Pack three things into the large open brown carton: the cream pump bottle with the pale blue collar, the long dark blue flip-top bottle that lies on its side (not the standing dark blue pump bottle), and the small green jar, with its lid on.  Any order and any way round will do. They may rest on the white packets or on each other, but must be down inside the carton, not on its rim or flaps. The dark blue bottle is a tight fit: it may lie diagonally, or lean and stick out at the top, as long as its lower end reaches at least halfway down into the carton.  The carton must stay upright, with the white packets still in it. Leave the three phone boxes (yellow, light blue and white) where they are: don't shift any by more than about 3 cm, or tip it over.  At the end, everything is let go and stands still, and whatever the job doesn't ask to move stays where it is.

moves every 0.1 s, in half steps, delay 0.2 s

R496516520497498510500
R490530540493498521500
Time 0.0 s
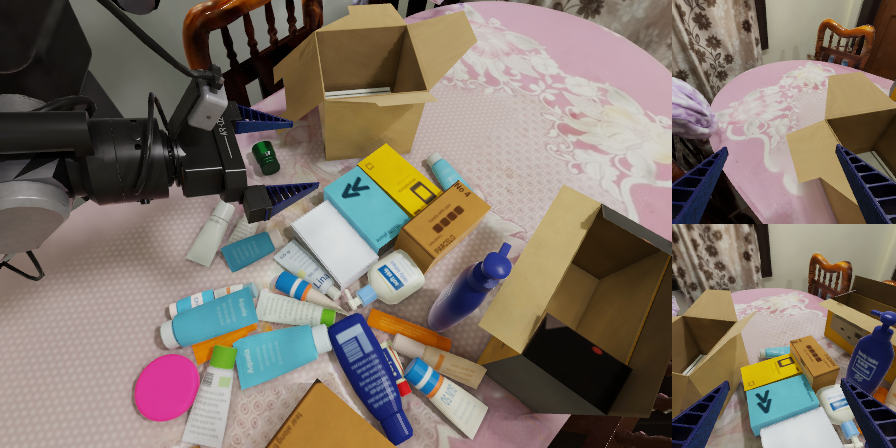C564 R491599325590527534535501406104e374609293 L505599456596527491491498400103e390622461

R480548574488494534494
R474564597485490544494
R463570610482488545493
R455574610483490543495
R444576606484490537494
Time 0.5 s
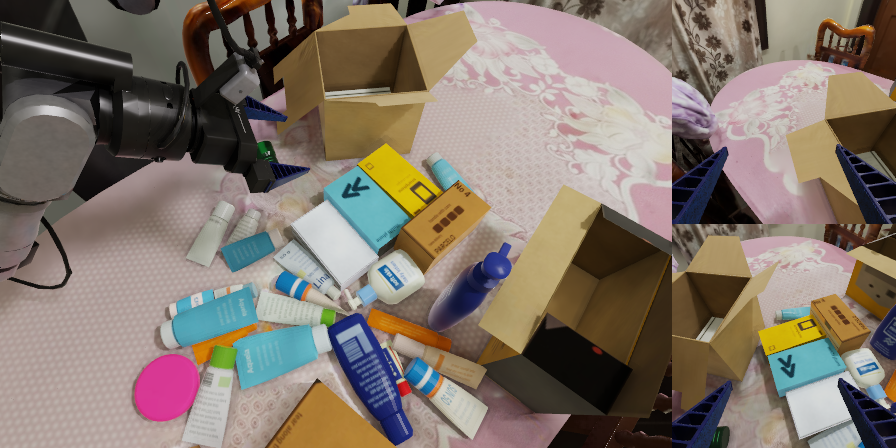C564 R484614343574559532538504407097e389607292 L505599456596527491491498400103e390622461

R436580600484490533500
R431586588487492525500e540506531
R435592574489494517500e515508522
R450590550492494510500
R464582537496494507500
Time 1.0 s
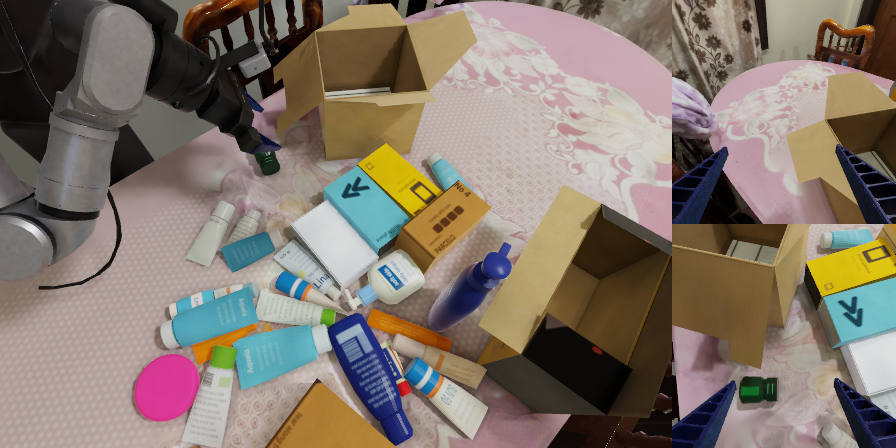C564 R470634365555579527541503409092e405607299 L505599456596527491491498400103e390622461

R476564519497498505500
R487544511
R495522504e500498496
R497508501e507494495
hold
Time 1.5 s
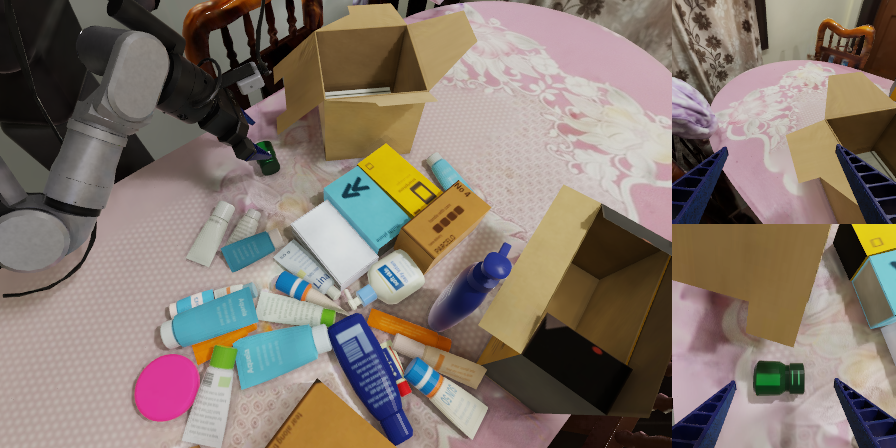C564 R463651372551582526543502410092e401611302 L505599456596527491491498400103e390622461

hold
hold
R500520504497502501500
R497540510
R494556511499502502500
R494566506
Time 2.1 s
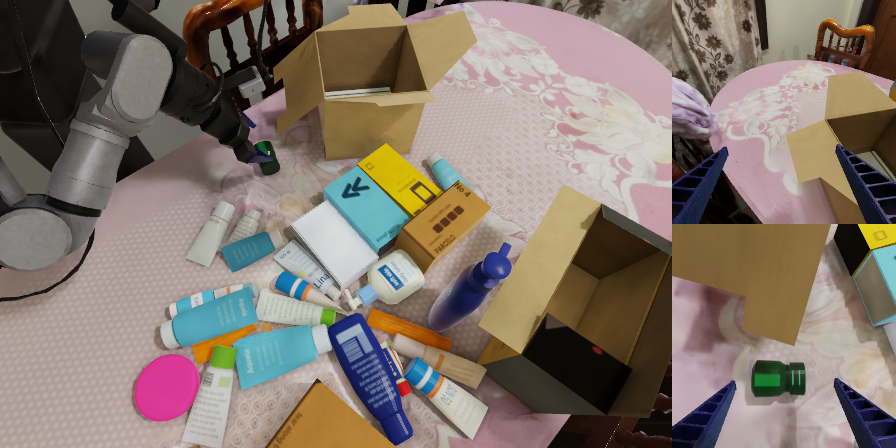C564 R464654373551582525543501410092e400611302 L505599456596527491491498400103e390622461

R495558504499502502500
R497548501
R499536502497502501500
R498528499
R497514501499500502460
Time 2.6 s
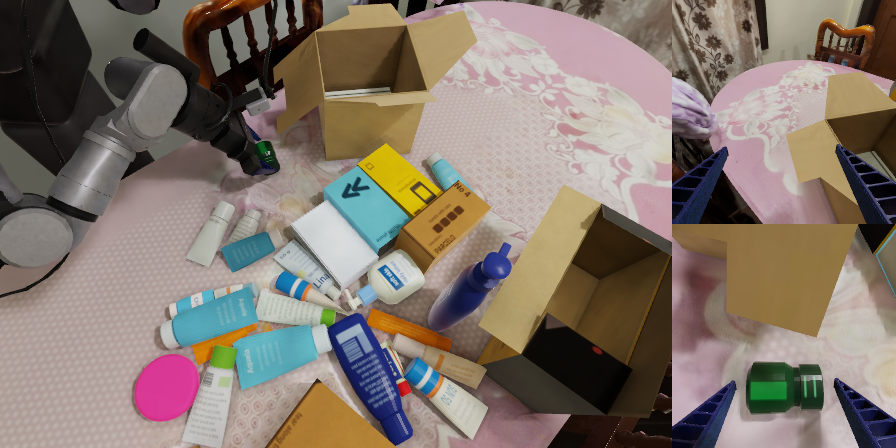C564 R464667373552583523541500409092e397614304 L505599456596527491491498400103e390622461

R498506499500500500460
R499502502500500500460
R498502499500500500460
R498502499500500500460
R498502499500500500460
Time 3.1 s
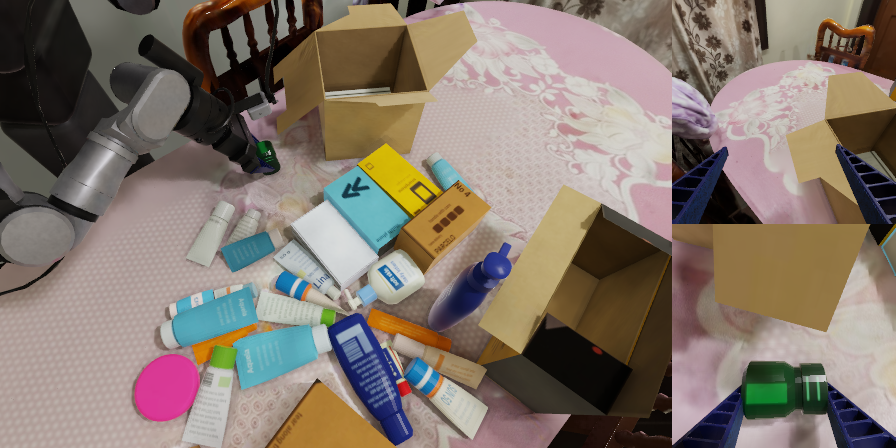C564 R464669374552583523541500409066e396614305 L505599456596527491491498400103e390622461

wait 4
R493476496
R487450491499498502490
R491406488496490500490
R492376482492482498490
R523362495489472494490
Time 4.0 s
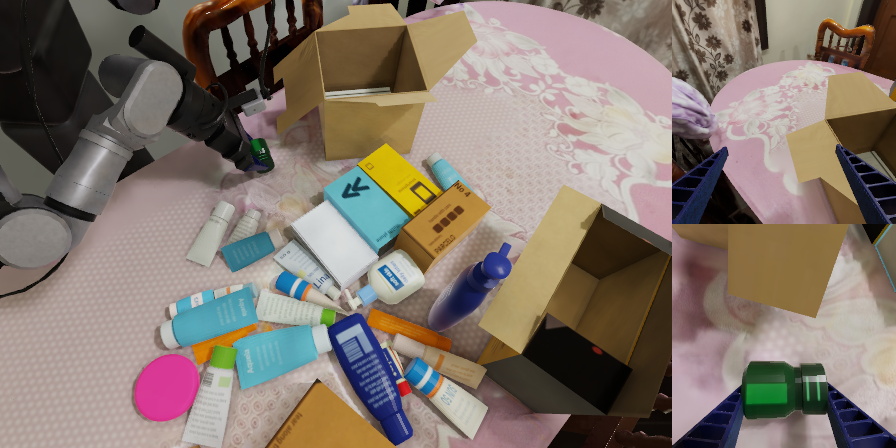C564 R460660371548585522544499410066e401611304 L505599456596527491491498400103e390622461

R551364503487466491490
R586372518485464485490
R603386529484462484490e615396515
R611398538483464486490e605384521
R616406538479464484490
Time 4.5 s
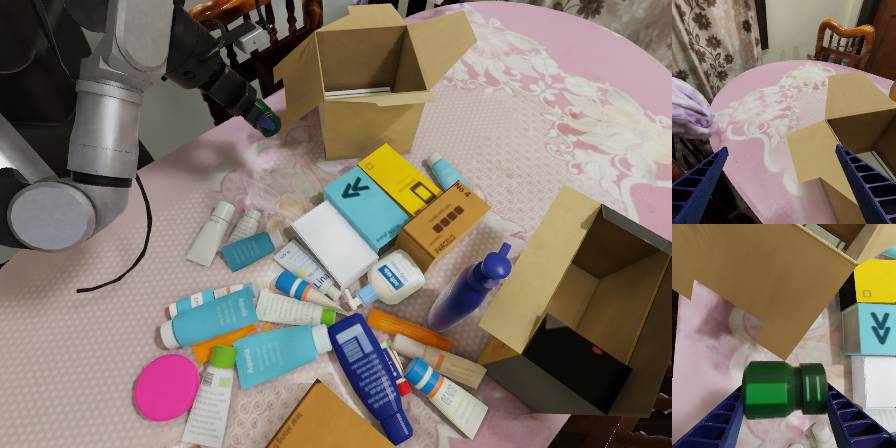C564 R470632372545586526567487427066e420598305 L505599456596527491491498400103e390622461

R616424546475464487490
R618440551473464487490e565408572
R602472547475472491490e546424566
R587496536477478492490
R556512526482484495490
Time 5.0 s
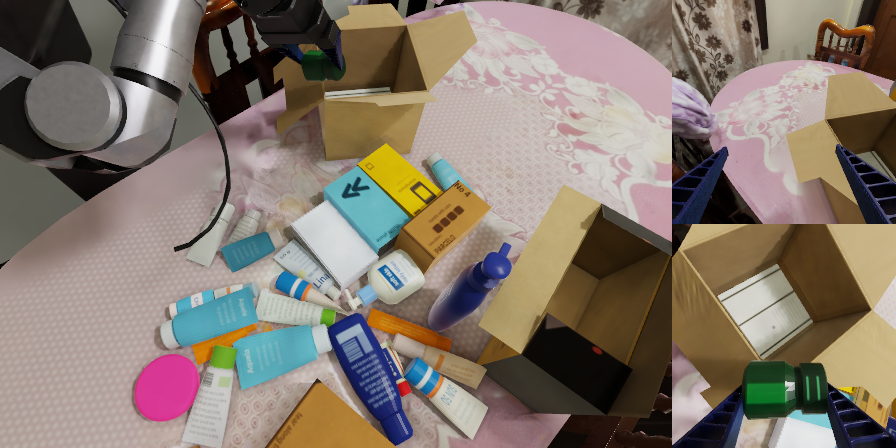C564 R499614383546586522584465459066e441575317 L505599456596527491491498400103e390622461

R539510517489492496490
R519504511495496497490
R508496507
R503494504
R502492505
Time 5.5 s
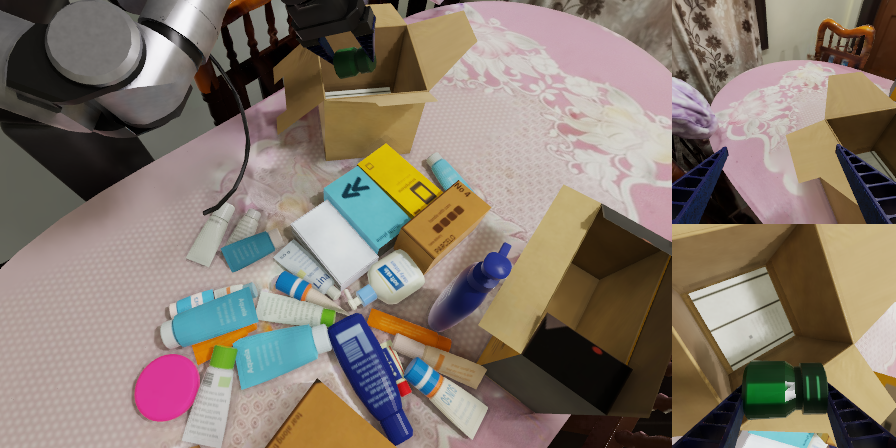C564 R510616388547587516587458473066e445570327 L505599456596527491491498400103e390622461

R502492505
R502494505
R501496503
R501496503
hold
hold
